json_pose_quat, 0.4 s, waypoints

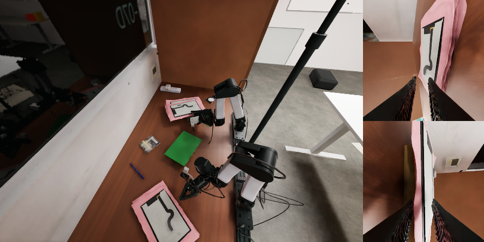R 348 -305 69, 78 -58 -25, 13 -25 96, 32. L 296 292 79, 65 69 -32, -20 -25 -95, 21. Camera 257 492 835, 15 -67 -73, -98 -21 0
{"right": {"position": [0.348, -0.305, 0.069], "rotation": [0.528, 0.727, 0.312, 0.308], "gripper": 0.032}, "left": {"position": [0.296, 0.292, 0.079], "rotation": [0.539, -0.759, 0.289, -0.224], "gripper": 0.021}}

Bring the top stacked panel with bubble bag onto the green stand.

{"right": {"position": [0.351, -0.306, 0.067], "rotation": [0.523, 0.722, 0.330, 0.310], "gripper": 0.028}, "left": {"gripper": 0.022}}
